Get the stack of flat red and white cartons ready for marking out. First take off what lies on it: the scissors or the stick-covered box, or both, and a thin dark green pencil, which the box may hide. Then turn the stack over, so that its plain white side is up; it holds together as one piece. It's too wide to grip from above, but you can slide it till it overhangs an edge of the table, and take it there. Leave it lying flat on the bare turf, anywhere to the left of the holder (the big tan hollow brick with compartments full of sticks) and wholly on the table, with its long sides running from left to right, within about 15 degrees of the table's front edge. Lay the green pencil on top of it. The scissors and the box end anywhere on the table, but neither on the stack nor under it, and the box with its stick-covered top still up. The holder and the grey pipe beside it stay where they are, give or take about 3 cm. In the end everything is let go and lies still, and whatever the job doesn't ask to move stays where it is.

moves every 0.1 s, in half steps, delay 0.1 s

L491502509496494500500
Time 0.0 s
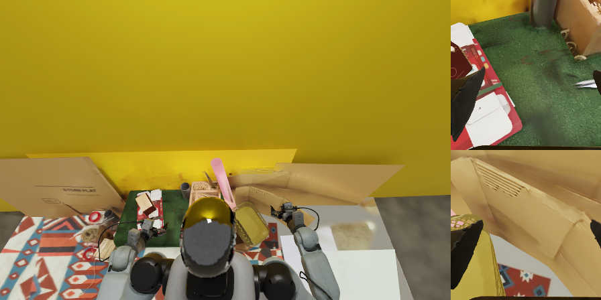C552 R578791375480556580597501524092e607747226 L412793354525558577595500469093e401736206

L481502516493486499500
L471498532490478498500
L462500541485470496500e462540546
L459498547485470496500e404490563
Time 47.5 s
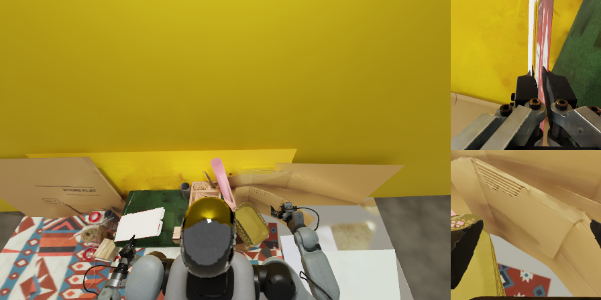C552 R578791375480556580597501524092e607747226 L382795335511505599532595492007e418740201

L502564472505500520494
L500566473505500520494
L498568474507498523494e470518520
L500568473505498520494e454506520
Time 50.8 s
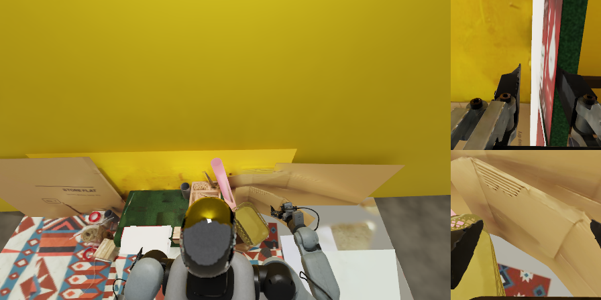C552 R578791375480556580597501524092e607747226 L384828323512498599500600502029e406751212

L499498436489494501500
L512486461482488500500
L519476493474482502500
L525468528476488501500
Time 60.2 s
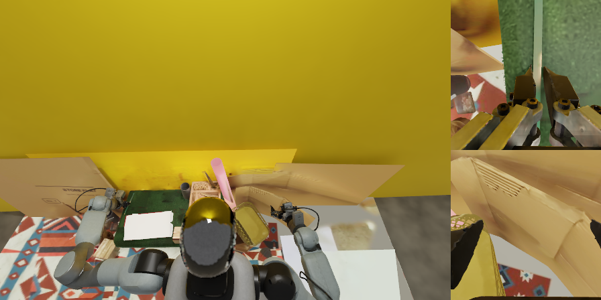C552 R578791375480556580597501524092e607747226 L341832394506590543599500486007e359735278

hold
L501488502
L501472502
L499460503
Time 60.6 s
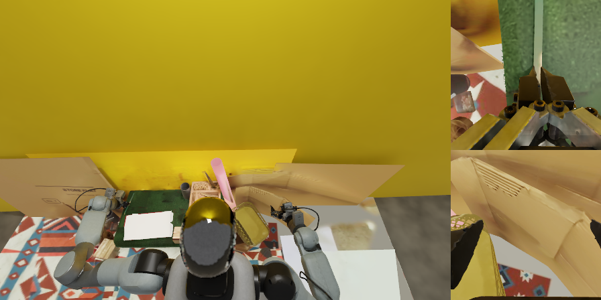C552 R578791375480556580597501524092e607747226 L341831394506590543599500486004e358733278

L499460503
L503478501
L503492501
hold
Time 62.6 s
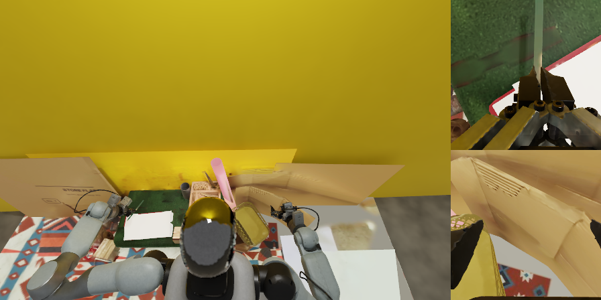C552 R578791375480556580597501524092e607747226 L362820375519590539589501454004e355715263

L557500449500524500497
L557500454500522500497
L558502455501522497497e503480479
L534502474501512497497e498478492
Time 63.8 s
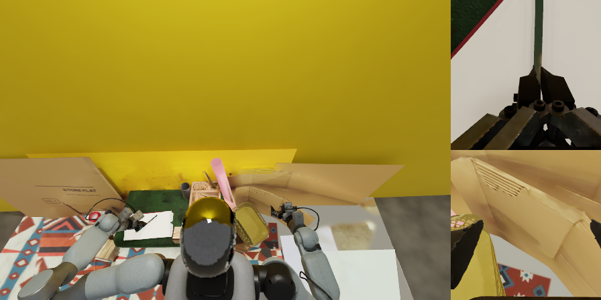C552 R578791375480556580597501524092e607747226 L382825358529590532573501432004e355709256

L503514496500502500497
L501512497
L499512498
L500512500
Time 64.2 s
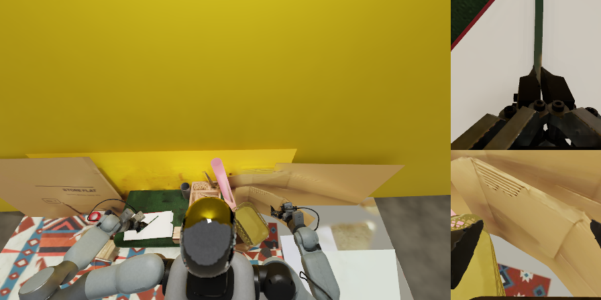C552 R578791375480556580597501524092e607747226 L383828357529590532572501431004e355709258

L498508501
L496502502
L496500502
hold
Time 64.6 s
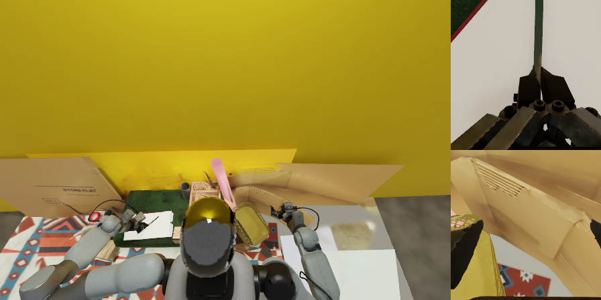C552 R578791375480556580597501524092e607747226 L384829357529590532572501431004e355709259

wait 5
L500500500500502500527
L500500500500502500527
L499482498500500500521
L499464498500500500508
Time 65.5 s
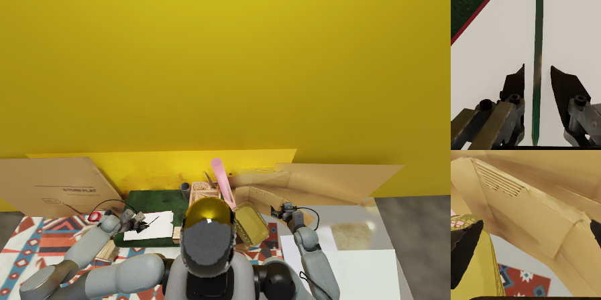C552 R578791375480556580597501524092e607747226 L383828357529590532572501430025e355709257

L496434493
L492412488
L487402487e514478448
L484404481e514468455
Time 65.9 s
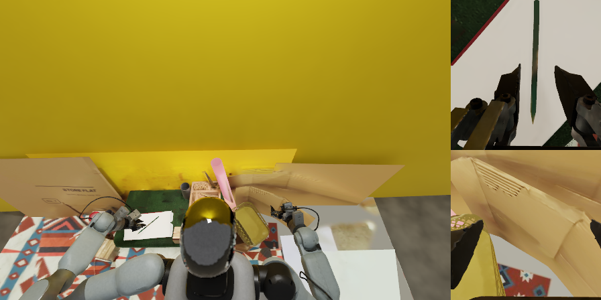C552 R578791375480556580597501524092e607747226 L381814355529590532572501431030e358709248

L484428481
L487450487
L496476493
L501494497e500490500
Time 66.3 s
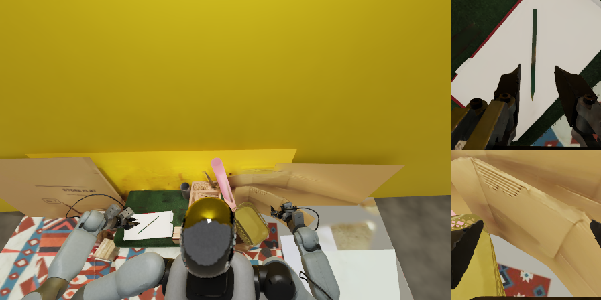C552 R578791375480556580597501524092e607747226 L378801353529590532572502431030e360705242

L503500496e497490504
hold
hold
L504500500
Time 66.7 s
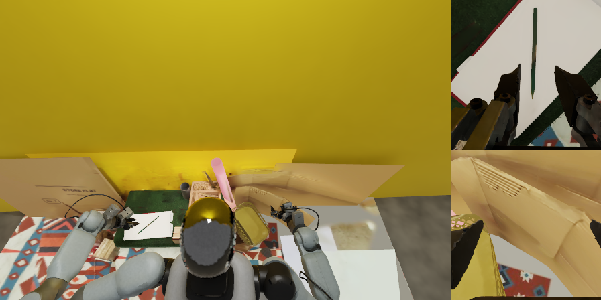C552 R578791375480556580597501524092e607747226 L378801352529590532572502431030e360704241

hold
hold
hold
hold
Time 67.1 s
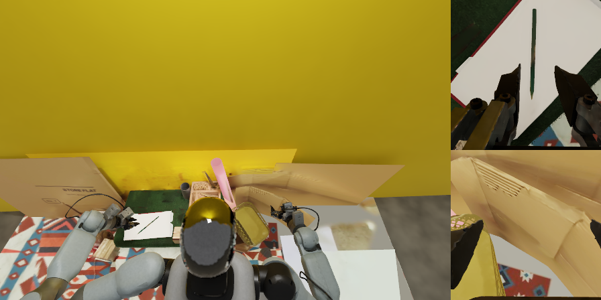C552 R578791375480556580597501524092e607747226 L378801352529590532572502431030e360704241

hold
hold
hold
hold
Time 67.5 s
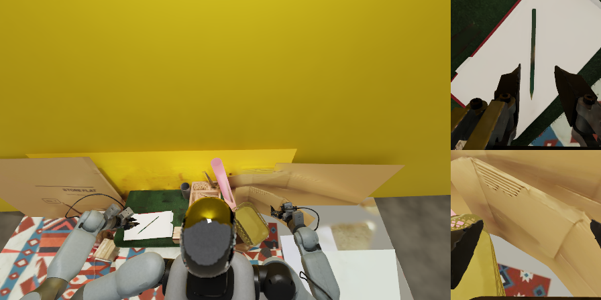C552 R578791375480556580597501524092e607747226 L378801352529590532572501430030e360704241

hold
hold
hold
hold
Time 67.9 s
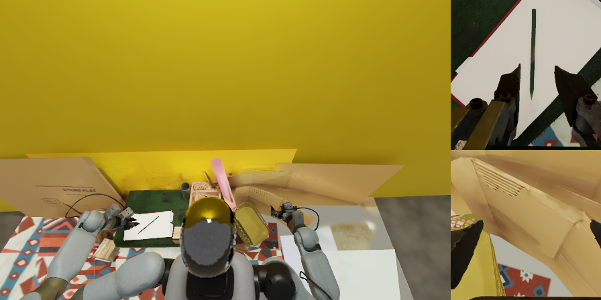C552 R578791375480556580597501524092e607747226 L378801352529590532572501430030e360704241

hold
hold
hold
hold
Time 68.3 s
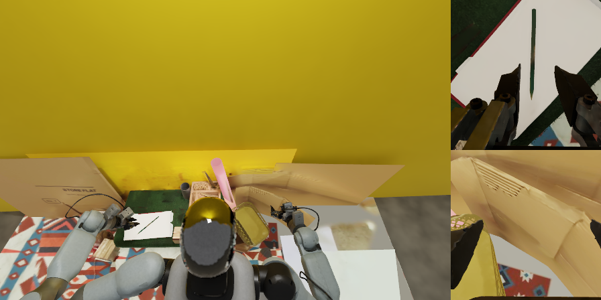C552 R578791375480556580597501524092e607747226 L378801352529590532572501430030e360704241

done
